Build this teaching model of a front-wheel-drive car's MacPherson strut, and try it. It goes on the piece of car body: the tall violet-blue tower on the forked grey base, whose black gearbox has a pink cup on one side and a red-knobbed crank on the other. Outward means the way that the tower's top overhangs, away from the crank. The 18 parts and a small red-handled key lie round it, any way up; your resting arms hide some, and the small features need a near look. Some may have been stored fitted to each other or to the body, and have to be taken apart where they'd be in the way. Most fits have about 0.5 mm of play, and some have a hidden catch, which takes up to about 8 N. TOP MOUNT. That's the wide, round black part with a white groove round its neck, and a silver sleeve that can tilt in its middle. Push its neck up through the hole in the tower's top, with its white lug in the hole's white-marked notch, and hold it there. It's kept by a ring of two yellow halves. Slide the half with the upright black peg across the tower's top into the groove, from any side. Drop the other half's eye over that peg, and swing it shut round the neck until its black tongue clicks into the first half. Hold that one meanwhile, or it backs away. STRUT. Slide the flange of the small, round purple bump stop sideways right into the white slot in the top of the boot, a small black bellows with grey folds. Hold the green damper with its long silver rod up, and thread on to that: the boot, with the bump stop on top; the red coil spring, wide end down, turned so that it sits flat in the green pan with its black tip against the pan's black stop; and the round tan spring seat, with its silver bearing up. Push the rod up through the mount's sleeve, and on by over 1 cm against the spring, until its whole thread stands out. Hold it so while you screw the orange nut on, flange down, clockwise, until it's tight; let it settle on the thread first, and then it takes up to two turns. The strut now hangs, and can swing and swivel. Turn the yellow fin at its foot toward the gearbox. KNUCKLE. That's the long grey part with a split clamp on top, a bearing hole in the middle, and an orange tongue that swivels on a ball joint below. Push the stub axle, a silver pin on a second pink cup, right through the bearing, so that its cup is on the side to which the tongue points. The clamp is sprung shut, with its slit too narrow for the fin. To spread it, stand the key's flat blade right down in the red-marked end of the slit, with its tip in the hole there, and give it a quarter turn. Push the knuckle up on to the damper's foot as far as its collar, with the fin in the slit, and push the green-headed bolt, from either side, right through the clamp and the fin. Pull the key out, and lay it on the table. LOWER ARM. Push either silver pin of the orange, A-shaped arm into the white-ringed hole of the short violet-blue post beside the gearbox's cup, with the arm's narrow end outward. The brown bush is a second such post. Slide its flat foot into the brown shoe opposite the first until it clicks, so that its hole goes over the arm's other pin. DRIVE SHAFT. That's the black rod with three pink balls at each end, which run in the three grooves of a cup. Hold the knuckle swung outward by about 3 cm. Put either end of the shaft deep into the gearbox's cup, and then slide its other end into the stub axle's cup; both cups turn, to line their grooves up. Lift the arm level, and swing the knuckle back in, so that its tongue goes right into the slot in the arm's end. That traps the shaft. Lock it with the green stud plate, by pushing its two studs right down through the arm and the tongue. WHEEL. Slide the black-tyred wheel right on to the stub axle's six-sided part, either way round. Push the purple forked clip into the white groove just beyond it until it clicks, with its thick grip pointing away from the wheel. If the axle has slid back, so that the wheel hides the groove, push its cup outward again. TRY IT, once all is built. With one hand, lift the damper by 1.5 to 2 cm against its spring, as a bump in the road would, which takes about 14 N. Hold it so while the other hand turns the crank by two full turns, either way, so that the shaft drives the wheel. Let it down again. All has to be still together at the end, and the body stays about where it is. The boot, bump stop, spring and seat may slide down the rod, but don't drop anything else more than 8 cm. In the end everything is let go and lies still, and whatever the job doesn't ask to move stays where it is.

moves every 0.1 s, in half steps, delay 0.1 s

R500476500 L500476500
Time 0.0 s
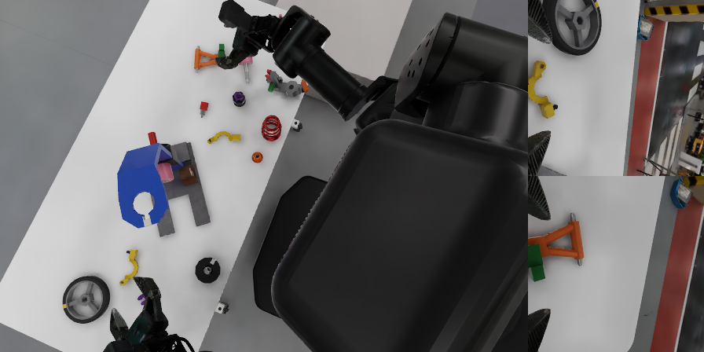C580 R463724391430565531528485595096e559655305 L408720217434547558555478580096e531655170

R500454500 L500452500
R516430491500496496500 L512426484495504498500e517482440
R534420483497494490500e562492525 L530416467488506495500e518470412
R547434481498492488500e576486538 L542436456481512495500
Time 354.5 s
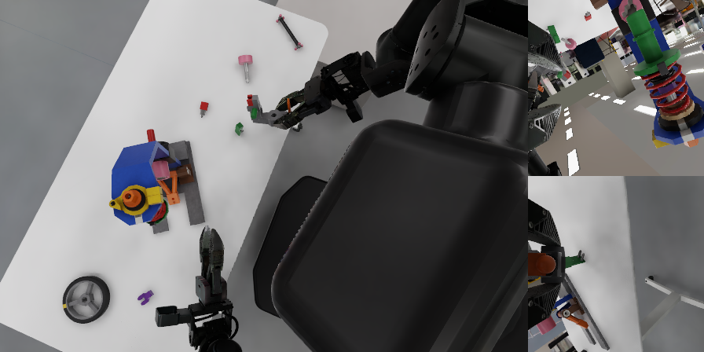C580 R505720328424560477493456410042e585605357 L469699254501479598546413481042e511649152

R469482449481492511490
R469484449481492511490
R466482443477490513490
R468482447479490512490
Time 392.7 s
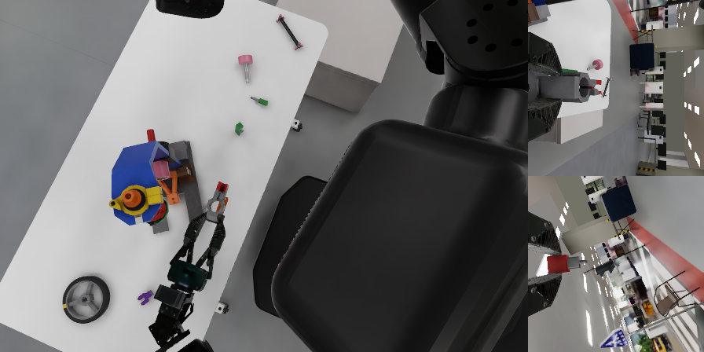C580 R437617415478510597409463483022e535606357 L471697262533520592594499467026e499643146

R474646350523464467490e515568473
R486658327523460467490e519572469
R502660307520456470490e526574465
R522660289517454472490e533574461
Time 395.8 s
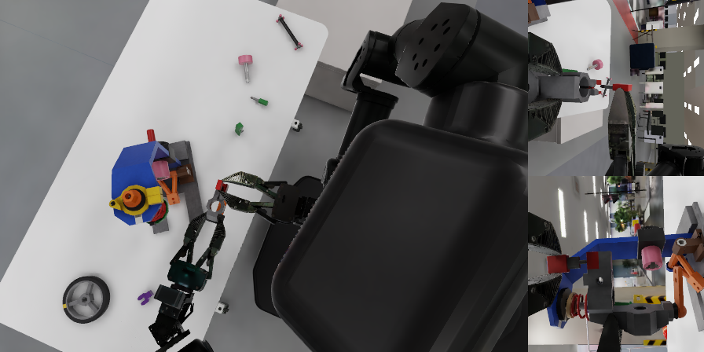C580 R475679276404503528472495404022e563645330 L471697262533520592594499467026e499643146

R501514502
R500510500
R501506497
R501508497
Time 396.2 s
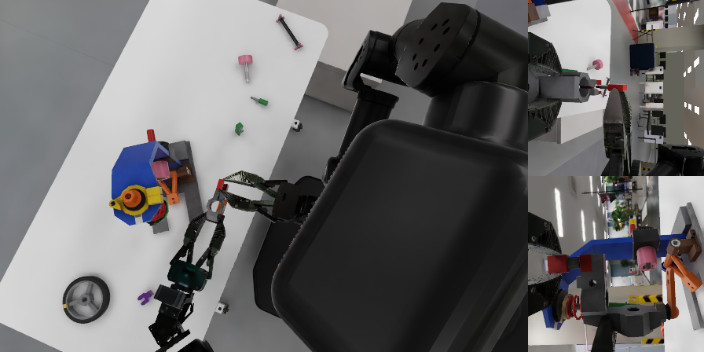C580 R475681277404504528472494404022e564645330 L471697262533520592594499467026e499643146

R501506497
hold
hold
hold
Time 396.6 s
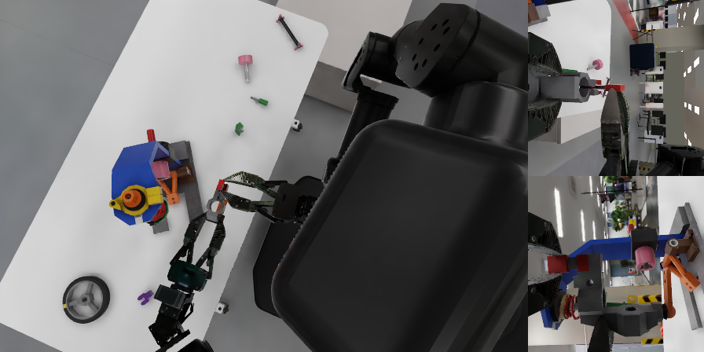C580 R475682277404504528472494404022e564645330 L471697262533520592594499467026e499643146

hold
R499502498498496501490
R498504501
R498506505
R499502503
R498502501
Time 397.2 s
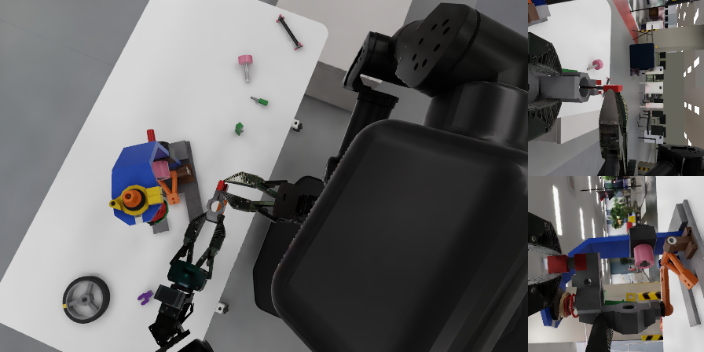C580 R475682276404504526474493404022e564645330 L471697262533520592594499467026e499643146

R500502500
R499502498
R499504498
R497504499
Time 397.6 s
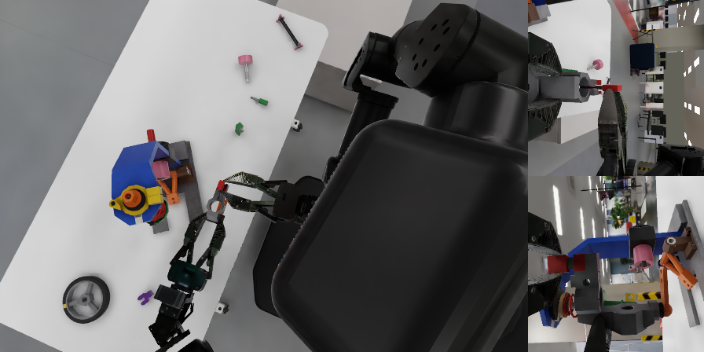C580 R475683276404504526474493404022e564645330 L471697262533520592594499467026e499643146

R500504500
R500506500
R500508500
R500508500
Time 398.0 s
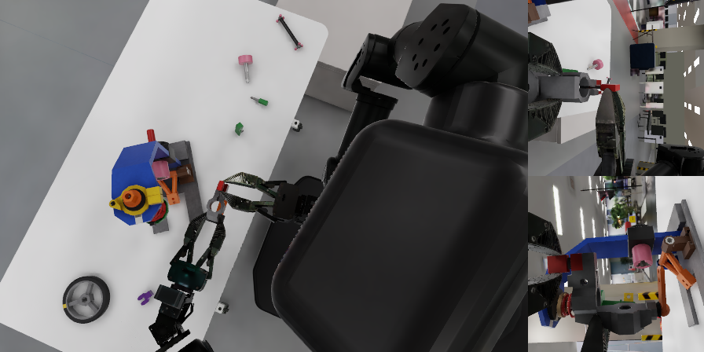C580 R475684276404503526474493404022e563646329 L471697262533520592594499467026e499643146

R500506500
R500506500
hold
hold
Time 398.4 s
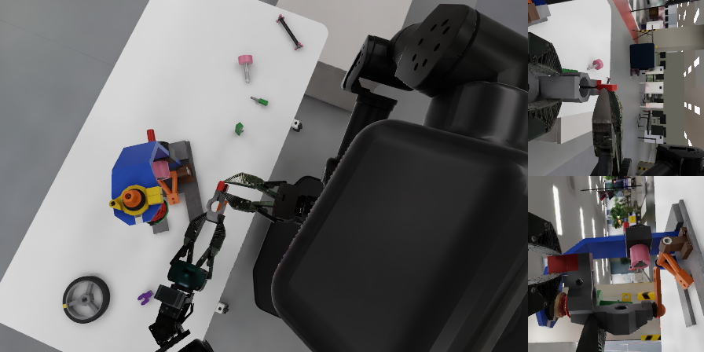C580 R475685276404503526474493404022e563646329 L471697262533520592594499467026e499643146

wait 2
R500500500500500500514
R500500500500500500507
R500500500500500500505
hold
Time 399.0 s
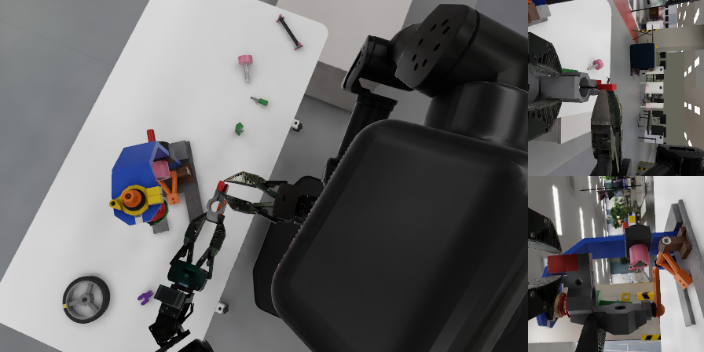C580 R475685276404504526474493404028e563646329 L471697262533520592594499467026e499643146

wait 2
R497500502
R492500502
R490500503
R490498503
R495498503
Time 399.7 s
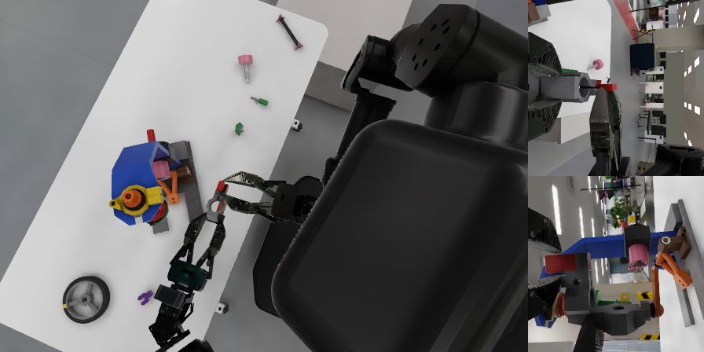C580 R474685276403504526474493404028e563646329 L471697262533520592594499467026e499643146

R497498502
R497498502
R497498502
hold
R498498501500500500472
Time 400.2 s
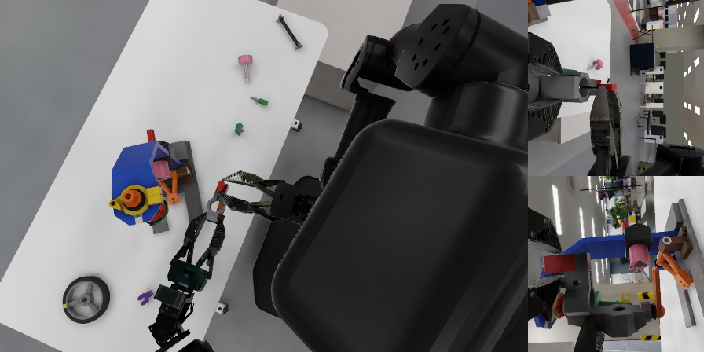C580 R474685277404504526474493404028e563646329 L471697262533520592594499467026e499643146

R500500500500500500472
R500500500500500500479
R500500500500500500479
R500500500500500500479
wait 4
R500500500500490500490
R502500499500482500490
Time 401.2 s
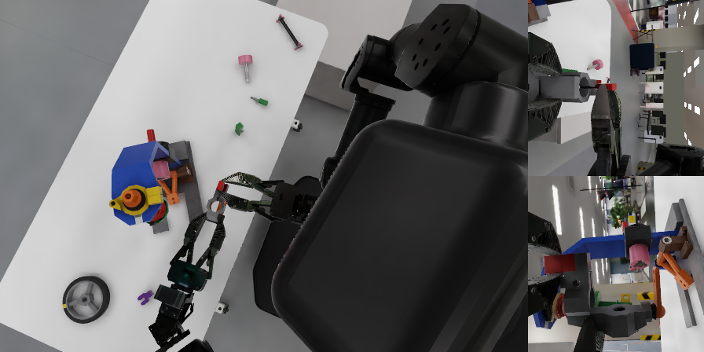C580 R473685277403504525475493403022e563645330 L471697262533520592594499467026e499643146

R503500501500474500490
R503500501500468500490
R503498501502466499490
R503498501502466499490
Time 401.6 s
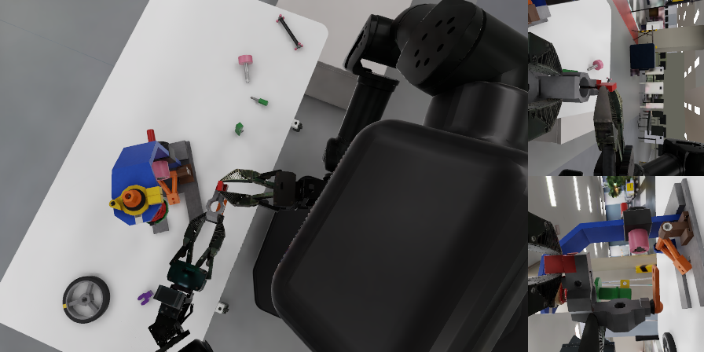C580 R473685276400504505494493400022e563640337 L471697261533520592594499467026e499643146

R503498501501466502490
R503500501501466502490
R503500501502466499490e483464535
R503500501502466499490e481466531
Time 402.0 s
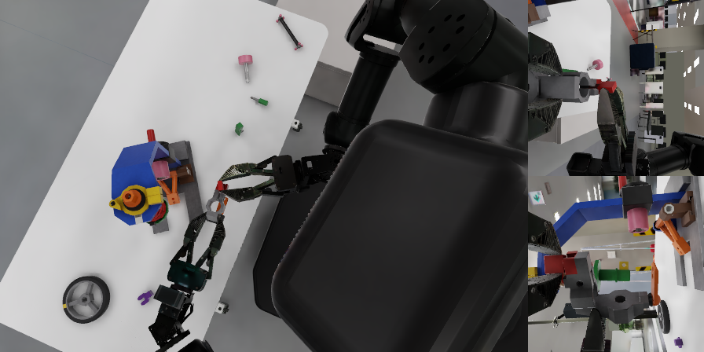C580 R474685276402504481519492402022e562633345 L471697262533520592594499467026e499643146

R500500500501464502490
R500500500501466502490
R500500500503466501490
R503498501503466501490
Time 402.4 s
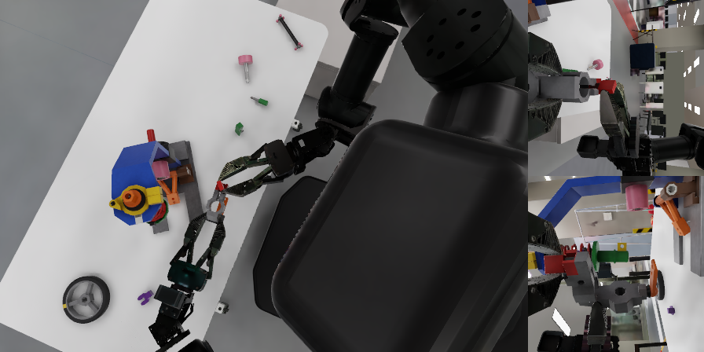C580 R474685276410504457543492410022e559627350 L471697262533520592594499467026e499643146

R503498501501466502490
R503500501501466502490
R500500500501466502490
R500500500502466499490
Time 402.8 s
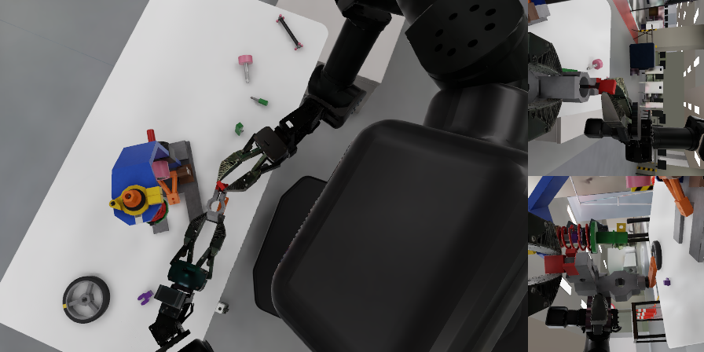C580 R474685276424503435564493424022e555623353 L471696262533520592594499467026e499643146

R500500500502466499490
R500500500501466502490
R502500499501466502490
R502502499501466502490
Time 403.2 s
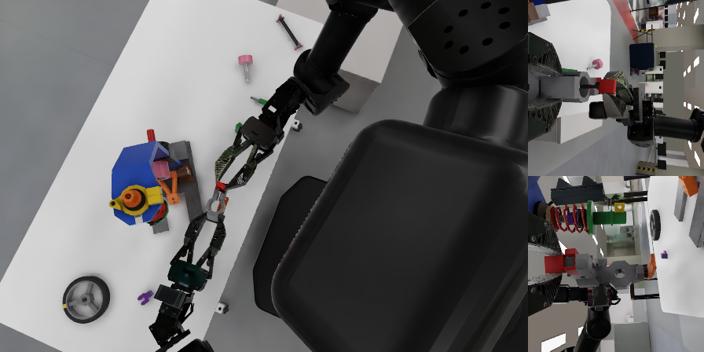C580 R475685276442503418581492442022e549621353 L471696262533520592594499467026e499643146

R502502499501466502490
R501502497503466501490
R501504497502472499490
R499504498500478500490
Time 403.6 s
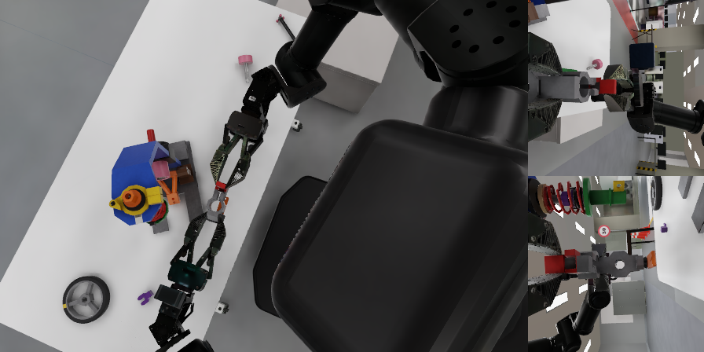C580 R475685275464503407593493464022e542621351 L471696262533520592594499467026e499643146

R499504498500488500490
R499504498
hold
hold
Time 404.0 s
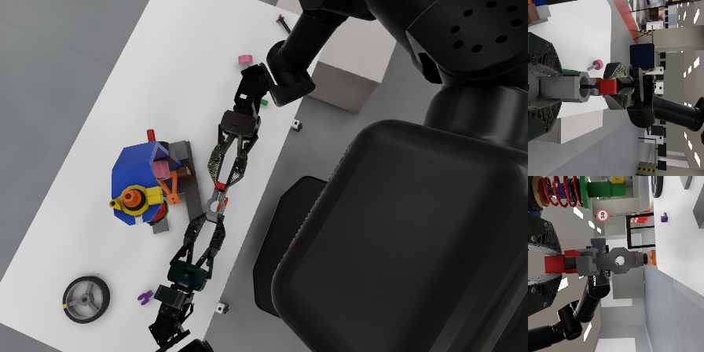C580 R475685275471503404595493471022e539622350 L471697262533520592594499467026e499643146

hold
R502502499502500499514
R502502499502500499514
R503500501500500500512
R501500502500500500505
hold
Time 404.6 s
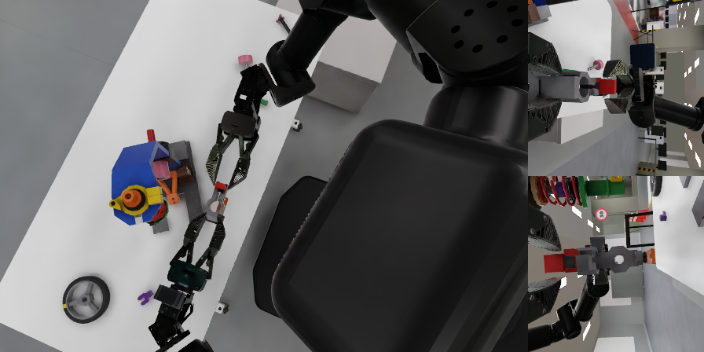C580 R475685275471504404595493471034e539622350 L471697261533520592594499467026e499643146

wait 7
R504500516
R510498531
R508498555500504500500
R506498568499508498500
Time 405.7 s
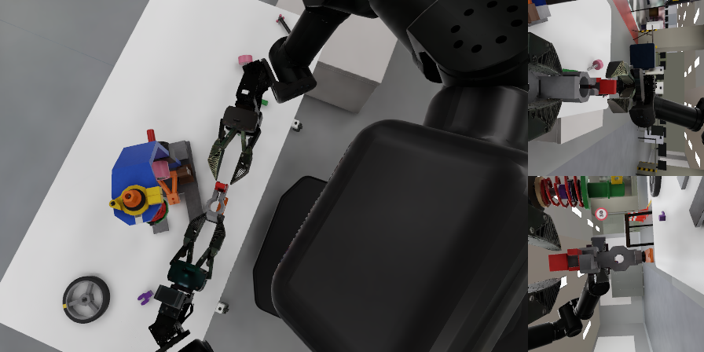C580 R477685279471504404595493471034e540622351 L471697262533520592594499467026e499643146

R504500548501506497500
R483500544501514493500
R460498552499524489500
R466496546498522492500
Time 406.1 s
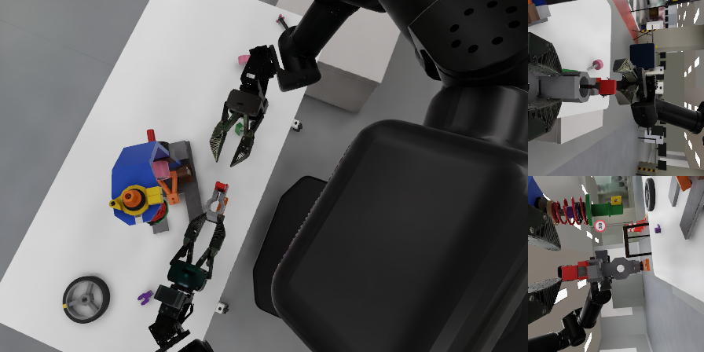C580 R475685290463505407592488463034e544620353 L471697262533520592594499467026e499643146

R468496541498520492500 L516496525500512500490
R461496545497524490500 L533492551500522500490
R463494545498522492500 L529488557501522502490
R465496544499522489500 L528490555501522502490
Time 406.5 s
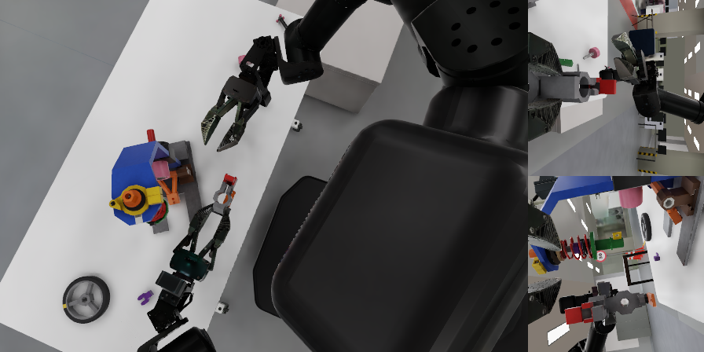C580 R468685299449506414584482449034e547617355 L476696268542520589590499457026e496645151

R461496549498524488500 L531492560500524500490
R463492545498522492500 L529490557502522499490
R461494549497524490505 L510494531503510501490
R459496557497528486505 L499502507
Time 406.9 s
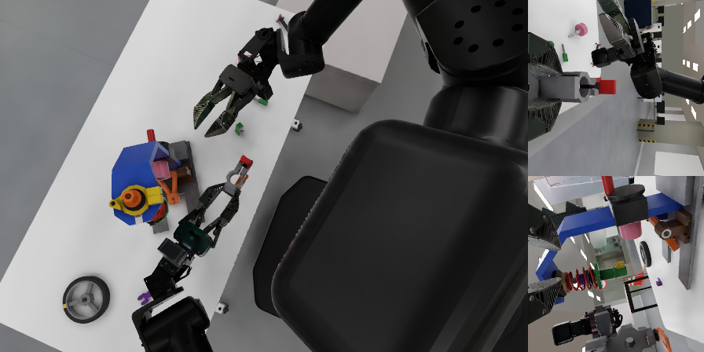C580 R461685309436510424572474436035e550614357 L482693278555519581583500444026e492648161

R470496542498520492500 L499504498
R472496545498520492500
R468502557497528486500
R477498545498520492500 L499504498
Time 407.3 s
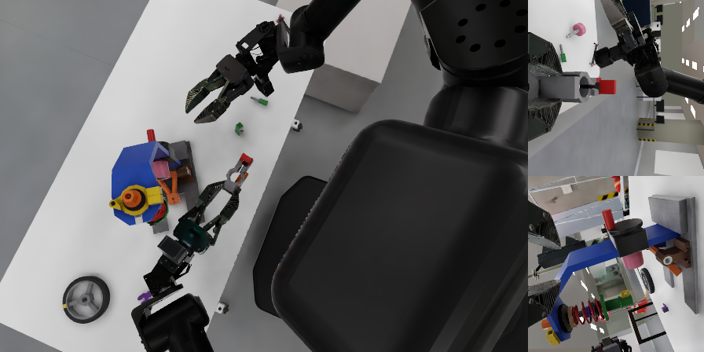C580 R454686319425515436557467425039e552611359 L482693279555519581583500444026e491648162

R481500545495518491500 L499504498
R478508560494526485500 L499504498
R484502545497520490500
R488502544497518490500
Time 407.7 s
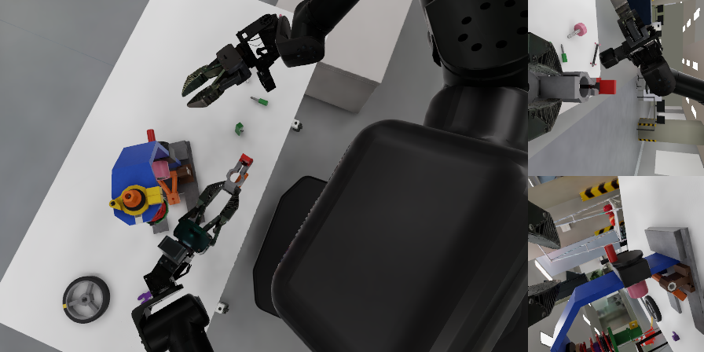C580 R450687329417521449541461418039e555608360 L482694278555519581583500444026e491648162

R487512560495526487500
R490506549497518490500
R497510543496518489506
R495514560495526487506
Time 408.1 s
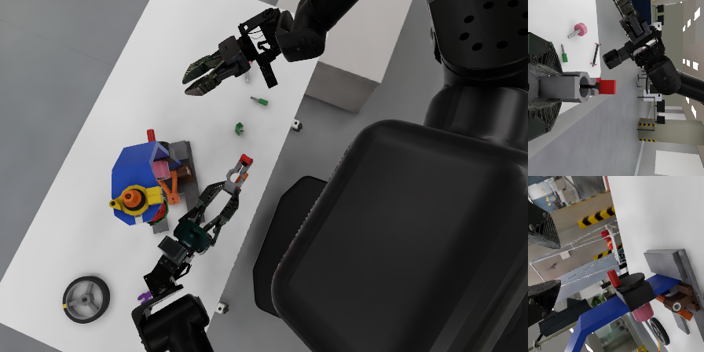C580 R449690339412527460525455414039e557606361 L482694278555519581583500444026e491648162

R498510547495518491500
R501512547494518490500
R502520561494524485500
R502512549496518489500
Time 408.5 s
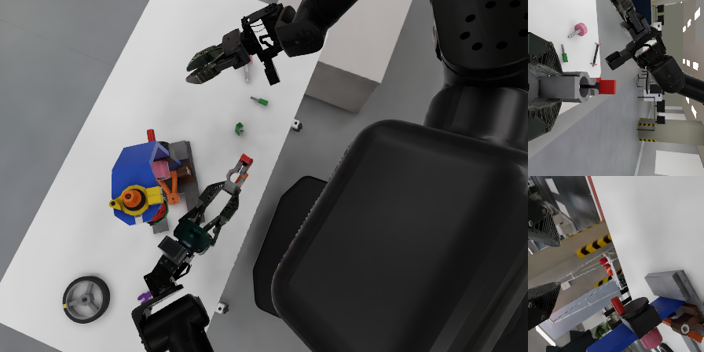C580 R449694351410535474506450413044e559604362 L482694278555519581583500444026e491648162

R505512545493518488500
R508522560491524484500
R506512544494518490500
R510514543494518490505
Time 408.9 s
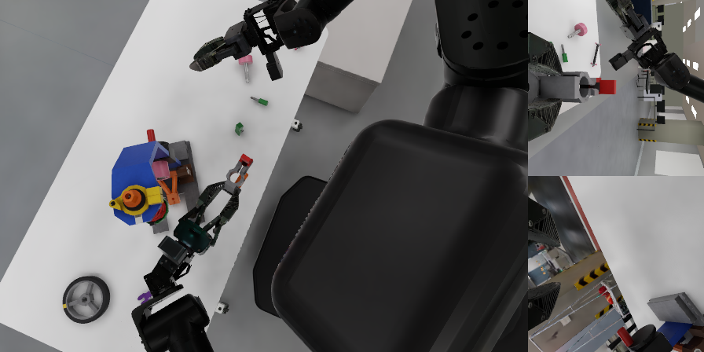C580 R451699361411543485488447416044e560603362 L482694278555519581583500444026e491648162

R520524553490524483505
R513514536493516488500
R515510535491516489500
R527524544486524483500
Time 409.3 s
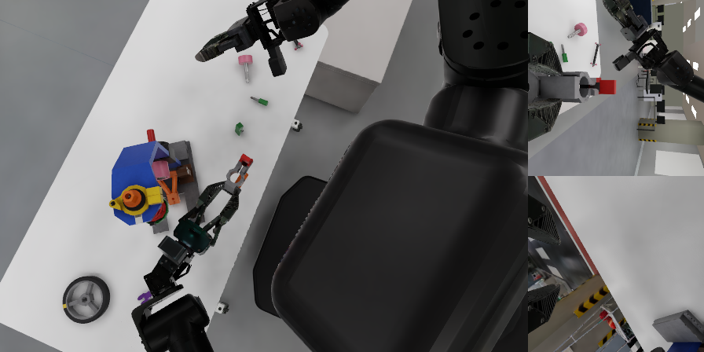C580 R455703369415552494471444422049e562601363 L482694278555519581583500444026e491648162

R518514533492516490500
R522514531494514490500
R537526541488522482500
R526514531491516489500
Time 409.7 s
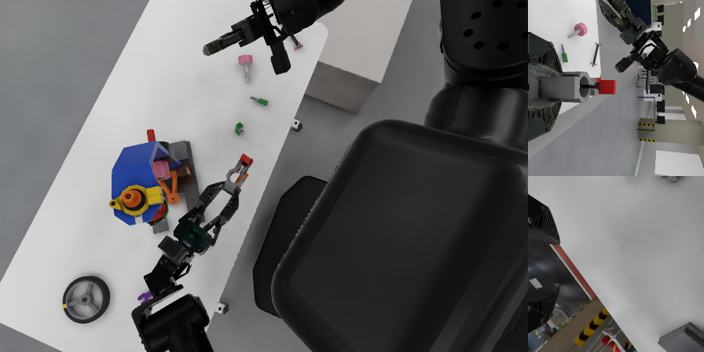C580 R461708376421561501455443432049e563600363 L482694278555519581583500444026e491648162

R523512529491514489505
R537526534485522481505
R546528538481524478506
R548528528479520479500
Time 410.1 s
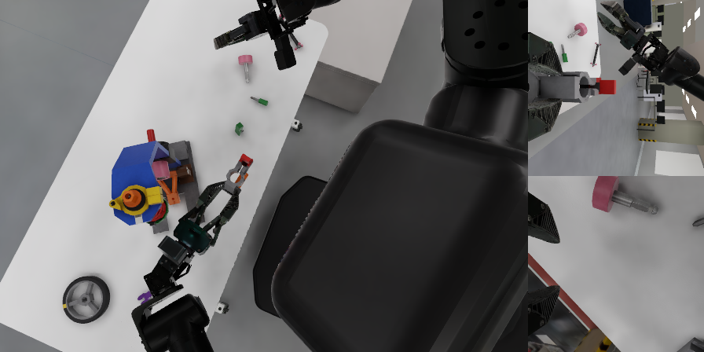C580 R469714382430571505439444445053e565599363 L482694278555519581583500444026e491648162

R548530517479518479500
R544528510480516481500
R525516504487510489500
R517512502488508491505
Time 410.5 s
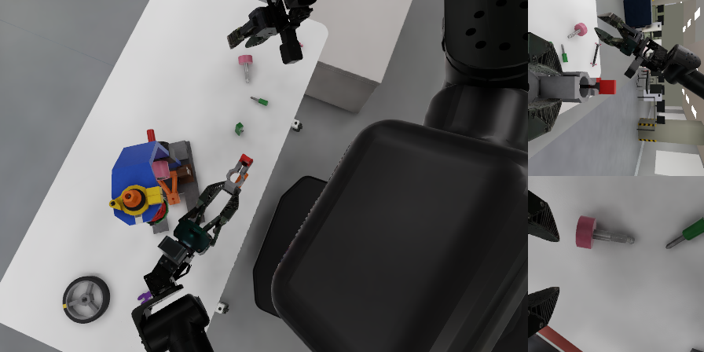C580 R480720385442581502425447461055e565598363 L482694278555519581583500444026e491648162

R520514496487508489505
R520512498488508491500
R514510497490506494500
R509508500494504497500
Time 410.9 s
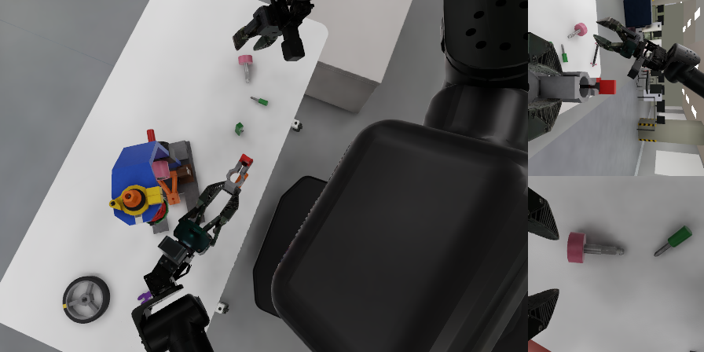C580 R485723384448585497419449470060e564599363 L482694278555519581583500444026e491648162

R508508498495502496500
R510510497494502494500
R510510497493504495500
R510508497494504497500
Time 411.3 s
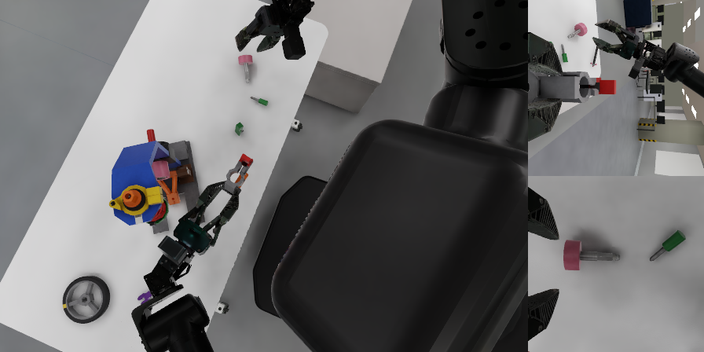C580 R487725384451587495417451474060e563599363 L482694278555519581583500444026e491648162

R512510498494504494500
R508506498
hold
hold
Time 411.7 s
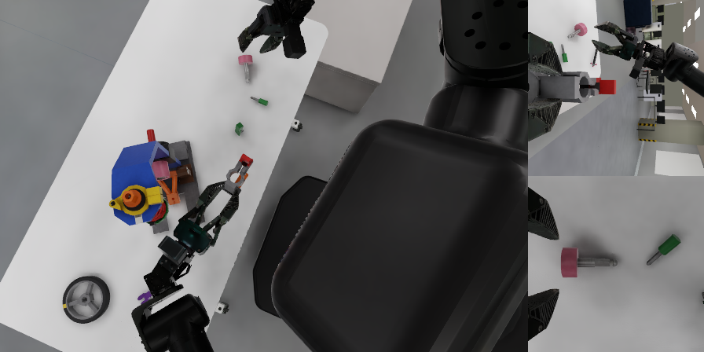C580 R489726384453588493415453477060e562600363 L482694278555519581583500444026e491648162

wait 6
R495510498
R492520498
R488530495499498503500
R491532496
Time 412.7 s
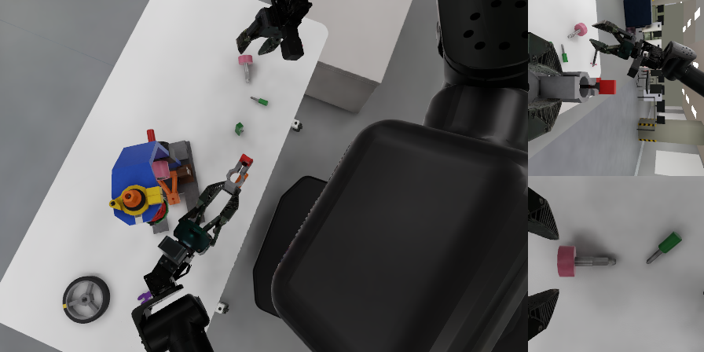C580 R487728383452588493415452478060e560602363 L482694278555519581583500444026e491648162

R494530494
R495518496
R496514497
R496514500
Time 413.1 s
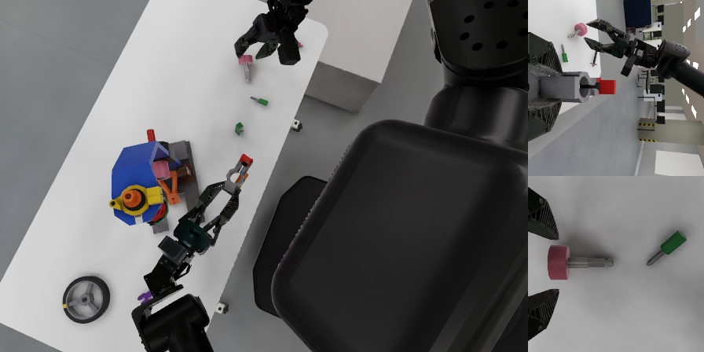C580 R485733383452587493415452477060e556606361 L482694278555519581583500444026e491648162

R494514497
R494512497
R496512497
R496514497
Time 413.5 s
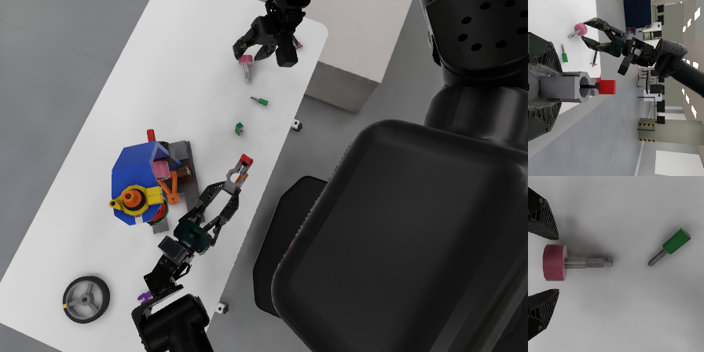C580 R484735383452588493415452477060e553608360 L482694278555519581583500444026e491648162

R497508499
R499504498
R500500500500500500460
R499500498500500500460
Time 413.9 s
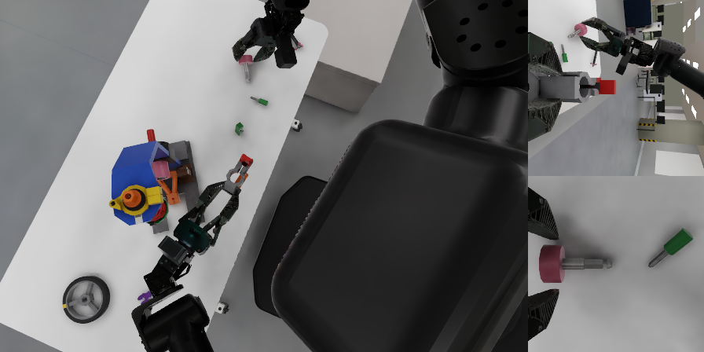C580 R484737383452588493415452477056e552609360 L482694278555519581583500444026e491648162

R499500498500500500460
R500500500500500500460
R500500500500500500460
R500500500500500500460
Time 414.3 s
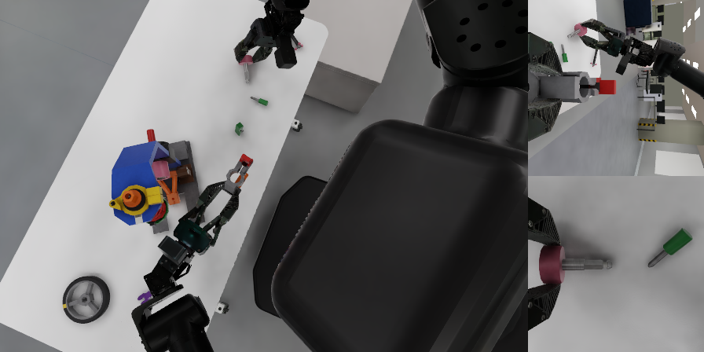C580 R484737383452588493415452477044e552609360 L482694278555519581583500444026e491648162

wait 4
R500484500
R500468500
R498450488499506498490
R497440470496510497490
